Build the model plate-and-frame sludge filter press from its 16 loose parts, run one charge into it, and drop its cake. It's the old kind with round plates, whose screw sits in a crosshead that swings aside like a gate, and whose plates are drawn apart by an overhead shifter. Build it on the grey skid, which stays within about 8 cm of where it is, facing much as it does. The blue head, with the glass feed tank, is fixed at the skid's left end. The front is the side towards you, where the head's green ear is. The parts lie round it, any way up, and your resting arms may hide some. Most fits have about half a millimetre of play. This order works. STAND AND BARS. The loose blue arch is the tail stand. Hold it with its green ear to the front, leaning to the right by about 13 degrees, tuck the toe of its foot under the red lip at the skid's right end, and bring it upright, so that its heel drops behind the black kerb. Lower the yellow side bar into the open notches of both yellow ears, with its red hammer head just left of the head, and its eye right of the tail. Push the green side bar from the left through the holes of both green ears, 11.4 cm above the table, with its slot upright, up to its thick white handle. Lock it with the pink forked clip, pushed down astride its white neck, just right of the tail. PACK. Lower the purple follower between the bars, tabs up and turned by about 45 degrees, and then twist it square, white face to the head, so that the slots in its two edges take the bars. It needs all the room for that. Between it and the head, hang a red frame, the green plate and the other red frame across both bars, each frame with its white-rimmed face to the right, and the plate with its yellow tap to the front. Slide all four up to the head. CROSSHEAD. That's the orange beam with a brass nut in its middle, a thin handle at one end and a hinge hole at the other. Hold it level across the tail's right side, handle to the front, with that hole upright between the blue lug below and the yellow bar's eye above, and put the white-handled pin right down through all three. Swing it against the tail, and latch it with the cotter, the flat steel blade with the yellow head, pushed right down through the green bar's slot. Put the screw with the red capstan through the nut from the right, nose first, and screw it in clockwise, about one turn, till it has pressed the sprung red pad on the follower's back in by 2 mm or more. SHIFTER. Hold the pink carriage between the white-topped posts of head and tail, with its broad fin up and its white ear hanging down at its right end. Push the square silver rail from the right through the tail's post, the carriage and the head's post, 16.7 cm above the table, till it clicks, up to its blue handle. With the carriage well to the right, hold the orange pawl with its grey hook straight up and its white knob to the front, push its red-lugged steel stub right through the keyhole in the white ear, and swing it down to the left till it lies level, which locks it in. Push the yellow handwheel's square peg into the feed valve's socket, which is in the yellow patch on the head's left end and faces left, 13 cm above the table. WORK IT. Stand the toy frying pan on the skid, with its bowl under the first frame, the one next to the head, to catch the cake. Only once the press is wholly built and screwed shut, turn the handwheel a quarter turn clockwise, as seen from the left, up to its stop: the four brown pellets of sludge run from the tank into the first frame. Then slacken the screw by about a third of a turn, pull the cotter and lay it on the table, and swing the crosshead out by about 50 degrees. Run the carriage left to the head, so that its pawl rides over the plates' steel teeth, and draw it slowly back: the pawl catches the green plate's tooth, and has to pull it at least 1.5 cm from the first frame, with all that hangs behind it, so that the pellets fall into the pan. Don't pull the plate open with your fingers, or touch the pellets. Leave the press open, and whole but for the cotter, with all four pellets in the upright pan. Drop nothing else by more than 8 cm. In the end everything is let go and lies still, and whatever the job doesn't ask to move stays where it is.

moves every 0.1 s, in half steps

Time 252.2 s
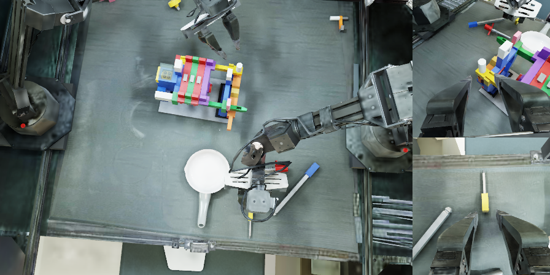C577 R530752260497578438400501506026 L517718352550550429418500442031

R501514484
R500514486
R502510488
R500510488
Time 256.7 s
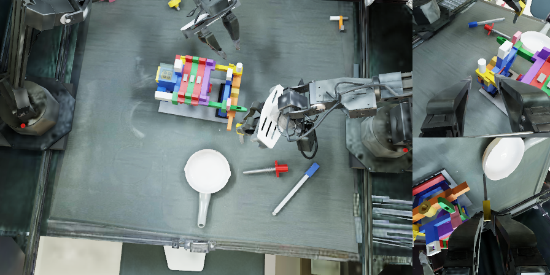C577 R520715307443582496464471411009 L517718352550550429418500442031

R497442592562470530491
R500458575552476522491
R502474562543480517491
R503504542528488510491
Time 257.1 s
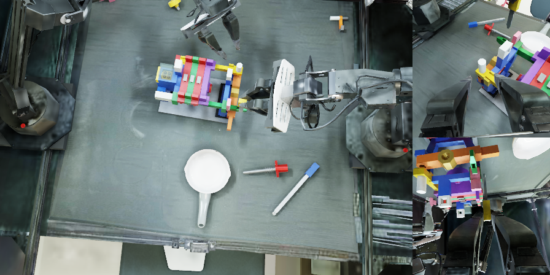C577 R521707318431572509482495402009 L517718352550550429418500442031

R501526528517496505491
R498526514509498503491
R497520509
R497514507
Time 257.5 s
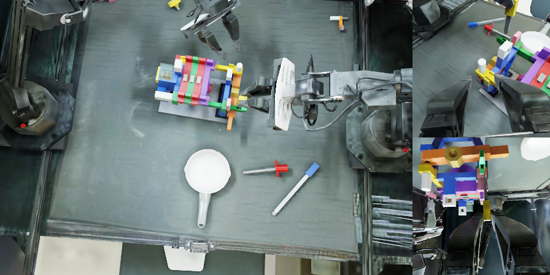C577 R521709320429569511484500401009 L517718352550550429418500442031

R497512509
R497514509
R497514509
R499508506
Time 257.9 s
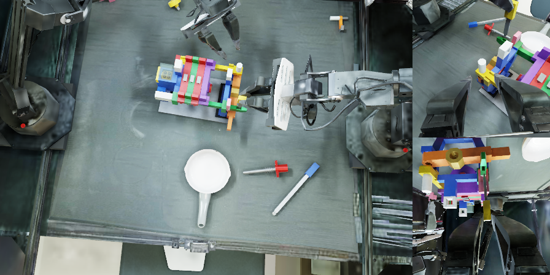C577 R521710320429570512484500401009 L517718352550550429418500442031

R501506504
R501504504
hold
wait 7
R502502498496500499491
